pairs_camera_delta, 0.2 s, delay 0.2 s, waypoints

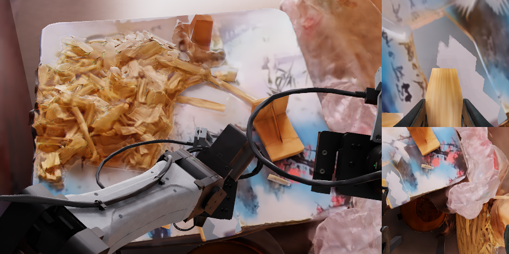R 212 54 576, 6 10 99, 99 14 -7, 98. L 23 122 834, 4 18 98, 98 16 -7, 32. Camera 818, 0 -56 -83

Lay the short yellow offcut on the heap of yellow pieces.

L: position x=+4 y=-16 z=-13 rotation rx=+1.9 ry=+1.8 rz=-0.9 grip=-6
